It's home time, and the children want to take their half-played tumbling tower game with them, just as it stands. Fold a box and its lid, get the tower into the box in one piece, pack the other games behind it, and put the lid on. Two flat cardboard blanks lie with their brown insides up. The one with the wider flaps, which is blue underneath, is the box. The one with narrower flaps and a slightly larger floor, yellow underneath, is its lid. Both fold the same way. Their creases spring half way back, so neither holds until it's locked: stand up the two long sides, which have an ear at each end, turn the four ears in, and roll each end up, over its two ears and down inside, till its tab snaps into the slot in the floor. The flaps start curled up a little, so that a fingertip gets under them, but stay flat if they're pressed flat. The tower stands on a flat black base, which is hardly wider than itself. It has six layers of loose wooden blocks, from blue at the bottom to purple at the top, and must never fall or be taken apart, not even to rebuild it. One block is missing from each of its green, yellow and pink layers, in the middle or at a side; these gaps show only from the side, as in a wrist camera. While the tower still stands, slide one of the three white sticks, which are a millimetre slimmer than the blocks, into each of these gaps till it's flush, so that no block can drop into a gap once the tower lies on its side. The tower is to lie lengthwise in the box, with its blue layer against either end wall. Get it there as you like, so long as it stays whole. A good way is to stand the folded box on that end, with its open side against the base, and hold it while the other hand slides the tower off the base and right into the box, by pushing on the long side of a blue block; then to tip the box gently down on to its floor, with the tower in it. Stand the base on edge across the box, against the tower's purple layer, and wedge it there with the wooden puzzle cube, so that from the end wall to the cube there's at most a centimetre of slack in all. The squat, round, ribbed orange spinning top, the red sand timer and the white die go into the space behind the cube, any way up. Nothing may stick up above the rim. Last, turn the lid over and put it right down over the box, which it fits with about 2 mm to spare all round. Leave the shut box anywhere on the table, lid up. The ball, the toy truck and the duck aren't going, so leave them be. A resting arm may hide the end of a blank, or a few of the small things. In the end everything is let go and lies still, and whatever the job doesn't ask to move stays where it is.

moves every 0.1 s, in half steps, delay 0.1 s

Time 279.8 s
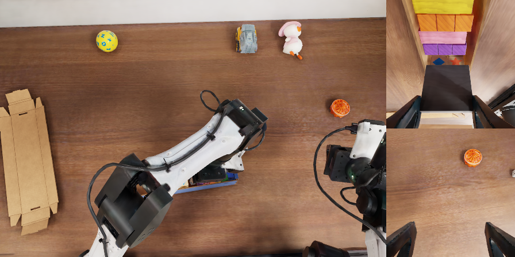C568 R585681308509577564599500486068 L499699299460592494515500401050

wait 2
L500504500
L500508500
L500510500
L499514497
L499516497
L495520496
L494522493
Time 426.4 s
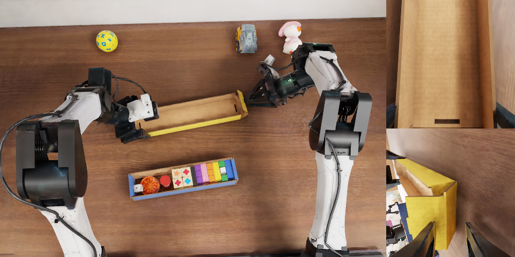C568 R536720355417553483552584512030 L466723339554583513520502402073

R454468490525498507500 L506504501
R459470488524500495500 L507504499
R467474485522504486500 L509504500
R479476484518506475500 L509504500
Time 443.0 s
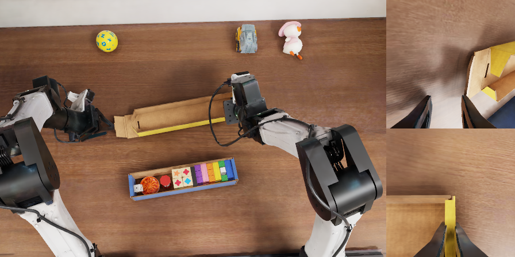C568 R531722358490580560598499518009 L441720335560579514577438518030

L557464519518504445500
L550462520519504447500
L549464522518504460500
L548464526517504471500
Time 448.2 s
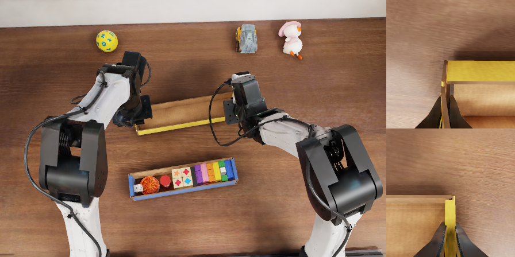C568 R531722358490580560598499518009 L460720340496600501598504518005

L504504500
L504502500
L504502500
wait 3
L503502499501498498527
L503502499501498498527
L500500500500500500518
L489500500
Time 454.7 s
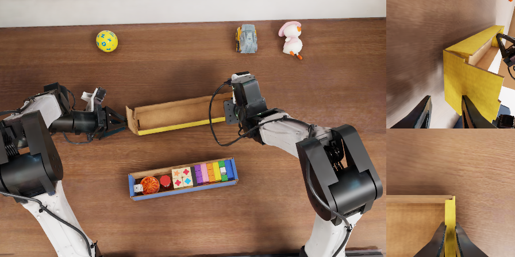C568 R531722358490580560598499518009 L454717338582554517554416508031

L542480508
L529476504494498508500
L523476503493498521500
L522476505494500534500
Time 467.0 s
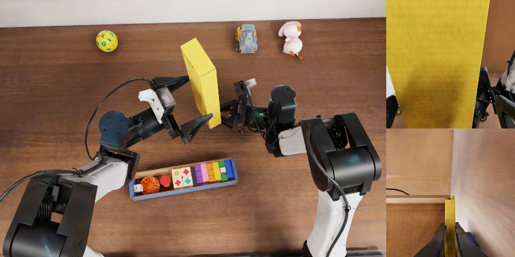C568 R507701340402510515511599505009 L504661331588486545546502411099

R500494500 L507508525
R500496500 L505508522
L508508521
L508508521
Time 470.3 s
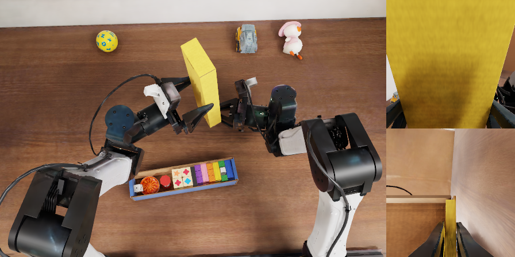C568 R507700340402510516511599506021 L506662334587487547548501412073

hold
hold
R498504499
R498506499
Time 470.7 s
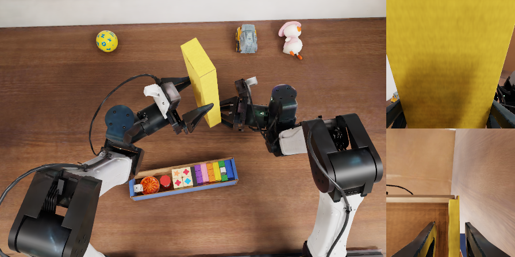C568 R507699340402510516511599507030 L506662334587487547548501412073

R498504499
hold
hold
hold
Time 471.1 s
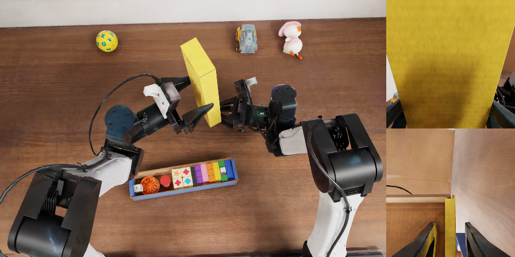C568 R507700340402510516511599506030 L506662334587487547548501412073

hold
R526500496
R550498491
R575494485 L498500504504496502500
R585494476 L494500508509494504500
R577482479487502499500 L498502530505486513500
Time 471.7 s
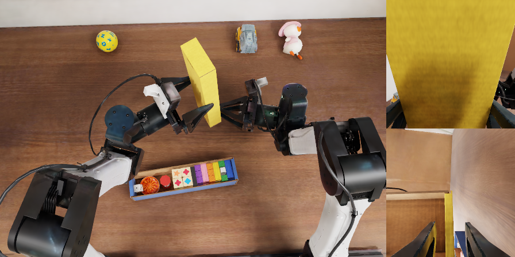C568 R515699341403512519513599503030 L506662334587487547548502412073

R567470486474510499500 L501506553498480523500
R556456492470518500500 L499494565499478532500
R553454495461524498500 L499472567506476536500
R550464491451528496500 L496468553510480542500
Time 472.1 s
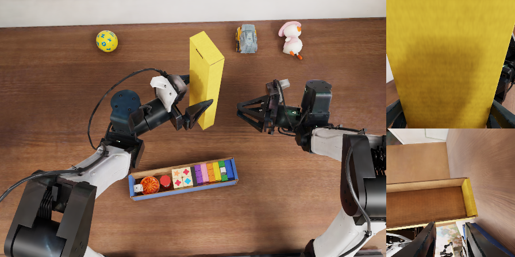C568 R526694338404517524514598484030 L506669340584507554554497416073

R550470491450534495500 L495474541508484545500
R550470491450536495500 L489480526507490549500
R550472485447538496500 L486480516509494550500
R551476474445538495500 L482478501509498550500
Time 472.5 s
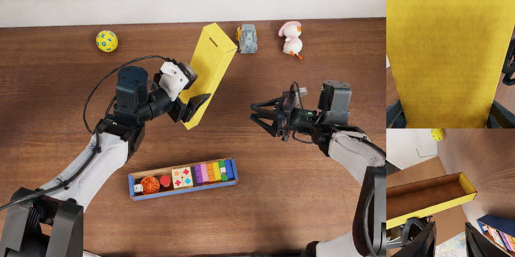C568 R534688334409528532511588453030 L503672344575534557560503420073

R551478470445540495500 L479480493509502550500
R548478462448540494500 L473482482507506549500
R547478458448540494500 L471486476504510550500
R542482449445540495500 L468490468502514549500
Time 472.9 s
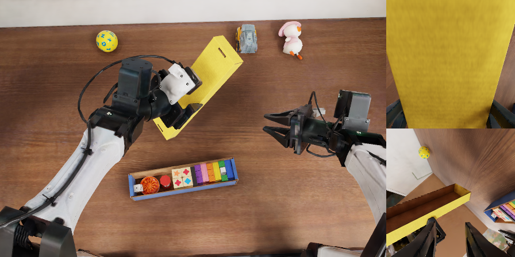C568 R541685324417542537502568427030 L499674338563559551556511418073

R542482444448542494500 L468494464503518547500
R539484436448542494500 L466498459501520547500
R538484429448542494500 L465502456498520545500
R533488421446544494500 L467502455496520544500
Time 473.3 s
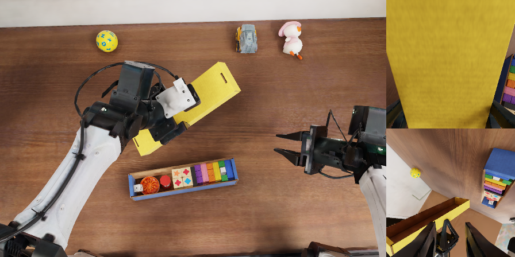C568 R545682310425556536487542410030 L492678327549579538545515412073

R531490415447544492500 L468504453494520543500
R527494420453540492500 L474504451492516542500
R524498427458538492500 L474504449491512544500
R518500434459534493500 L488506453495506546500
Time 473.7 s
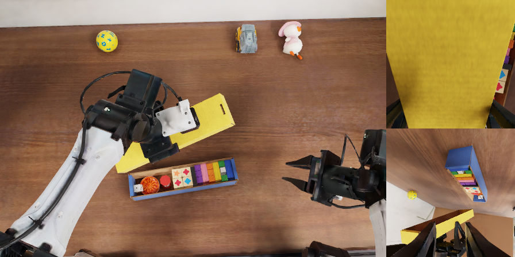C568 R548680292434568532471516406030 L486682314531592523533512406073

R516502435461532494500 L500510456497500547500
R515502465474524495500 L528518456503500547500
R514500493486516496500 L549528454507500544500
R510500507490510498500 L555548461505500537500
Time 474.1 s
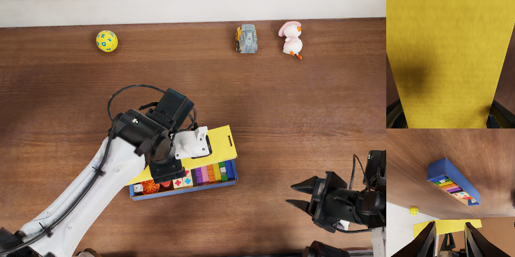C568 R550680281440575529459503409030 L490685300507598517519515403073

R508500506491508500500 L546564470503498532500
R508498508493506501500 L523566482503494523500
R506498507493506501500 L512566488502494516500
R504500506496504500500 L500550496501494512500
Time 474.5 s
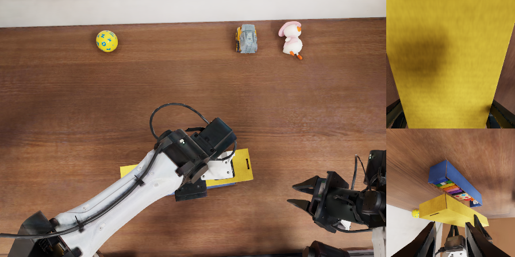C568 R550680281441575529457502410030 L497692295497598518515518403073

R503500503 L498534499500494509500
L498524504499496506500
L501522503499496506500
L501522503499496506500
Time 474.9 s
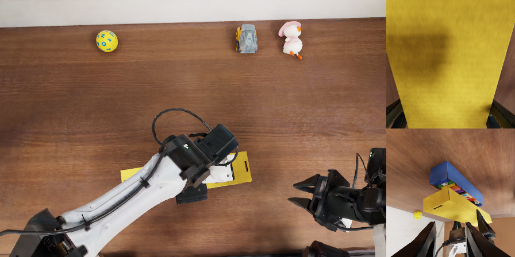C568 R551680282441576529456500410030 L496695294496598519516519403073

L501522503499496506500
L499520502498498505500
L500512500
L500504500
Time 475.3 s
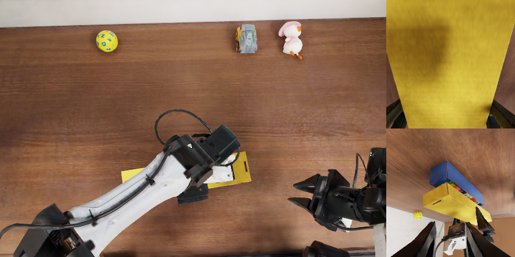C568 R551680282441576529456500410030 L496697294493598518516519403073

hold
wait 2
L502506501
L500512500
L498516499
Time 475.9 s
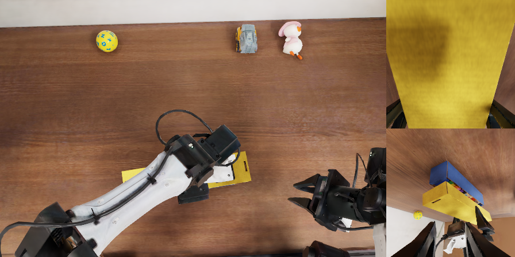C568 R551680282441576529456500410030 L497698295493598518517519403073

L496516498
L497516501
L497516501
L497512501
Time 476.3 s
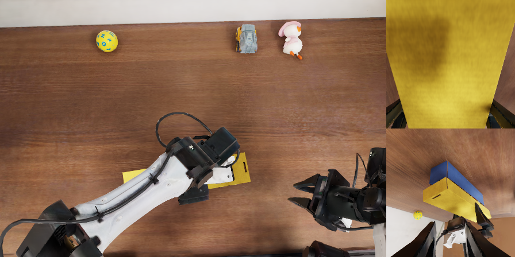C568 R551680282441576529456500410030 L497700295493598518517519403073

L496506500
hold
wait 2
L497504503
L497508503
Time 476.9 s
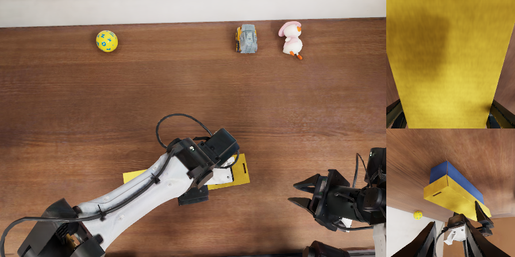C568 R551680282441576529456500410030 L496702295493598518517519403073

L497510503
L495512502
L495514502
L495514502
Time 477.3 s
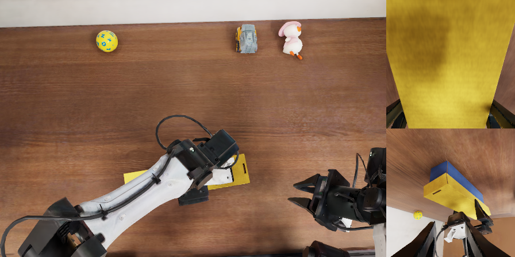C568 R551680282441576529456500410030 L497703295493598518517519403073

L494514504
L494512504
L490508507
L487504510
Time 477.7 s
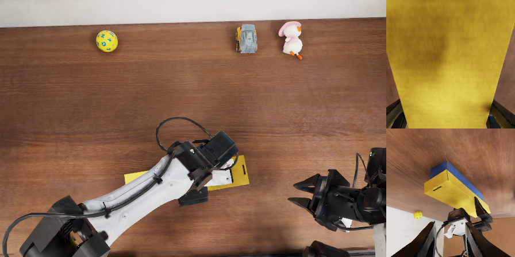C568 R551680282441576529456500410030 L496705295493598518516519403073

L484502511
L484502511
L487502510
L490500509498504499500
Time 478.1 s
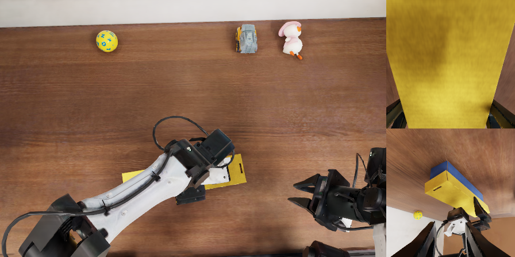C568 R551680282441576529456500410030 L495706296492598518517519403073

L490504507495504496500
L492506508494504493500
L493508506493504490500
L496508505493504490500
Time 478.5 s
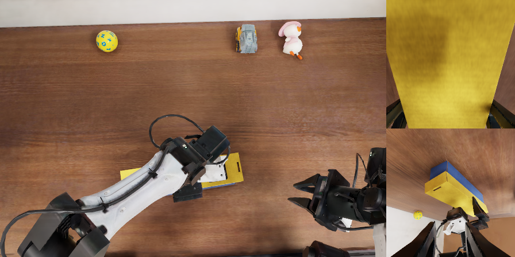C568 R551680282441576529456500410030 L493707297494598517516518403073

L495506502491502491500
L496504500488502492500
L497504501487502494500
L499506502485502495500
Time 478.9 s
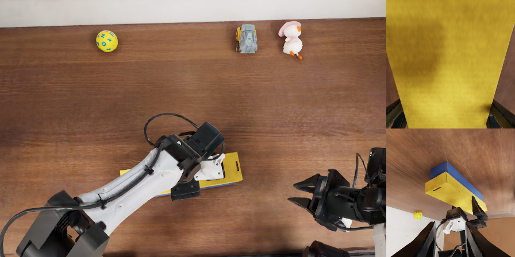C568 R551680282441576529456500410030 L493708298497599514516514402073

L498504504485502495500
L503498508485502495500
L502494510486500496500
L501494512488500497500
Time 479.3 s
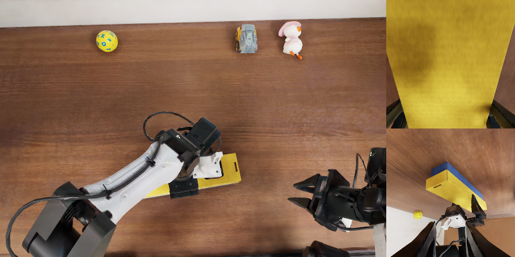C568 R551680282441576529456500410030 L492711298498600506516506402073

L501492512494500495500
L502490510495500496500
L503488508
L503488508
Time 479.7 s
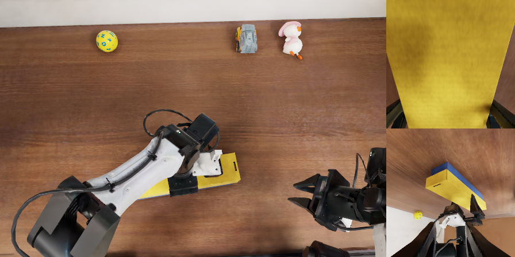C568 R551680282441576529456500410030 L492711298498600503516504401073

L503488508
L503488508
L503490508
L506492507
L506494507
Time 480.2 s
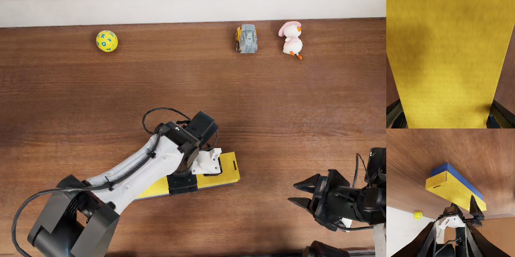C568 R551680282441576529456500410030 L492710298498600502517502401073

L505496504
L503498503
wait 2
L502504501
L503510499
L502516496
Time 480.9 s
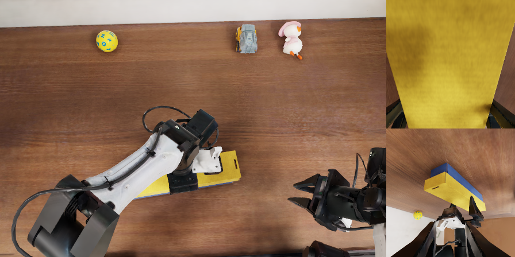C568 R551680282441576529456500410030 L492710299499600502517502401073

L502520496
L502522495
L500526491
L497526488
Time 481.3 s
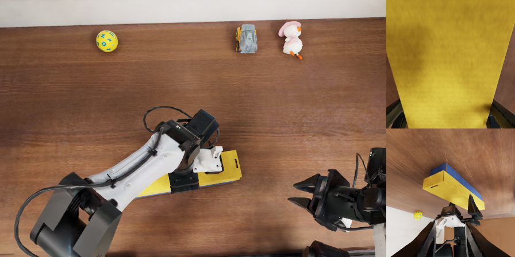C568 R551680282441576529456500410030 L493711300500600502517502401073

L493526482
L490524478494502504500
L488524477493502506500
L488522477493502506500
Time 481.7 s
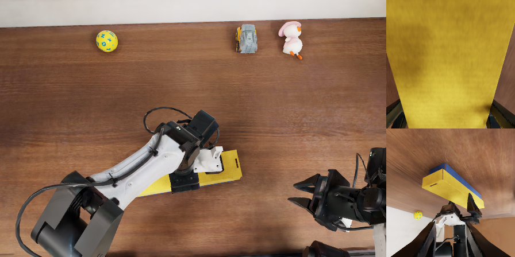C568 R551680282441576529456500410030 L493712300500600503517503401073

L490520478493500506500
L490518478496500505500
L489518480496502505500
L489518480496502505500
L491516481496502505500
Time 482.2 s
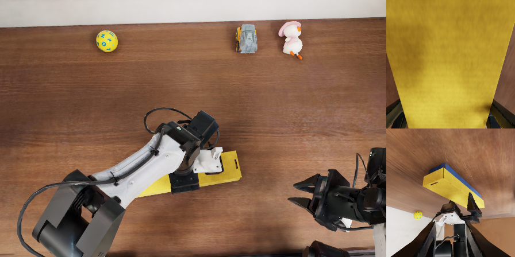C568 R551680282441576529456500410030 L493713300499600502517502401073

L493512486
L492510488
L500500500500500500500
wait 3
L500500500500500500523
L498500499500500500523
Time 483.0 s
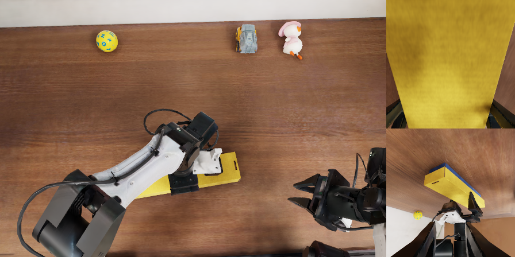C568 R551680282441576529456500410030 L493714299499600501517502401078

L500500500500500500513
hold
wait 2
L495474502
L489448504
